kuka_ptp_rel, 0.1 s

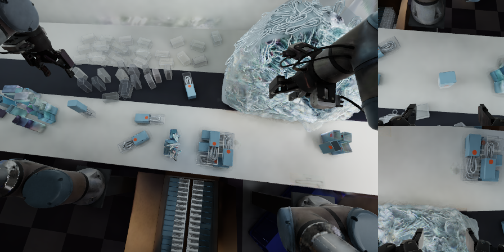R joints 98 -106 116 -108 -83 9, 375 -251 256, 11 14 -98, -1 99 14, 62. L joints 83 -91 101 -82 -91 -9, 401 557 240, -31 3 -95, -4 100 4, 87. Camera 84 -8 754, 30 9 -95, 12 -99 -6

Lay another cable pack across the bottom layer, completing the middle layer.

R: GRIP(62.6)
L: PTP_REL {A1 0.94, A2 3.06, A3 -0.89, A4 1.82, A5 -0.80, A6 0.55}
L: GRIP(87.5)
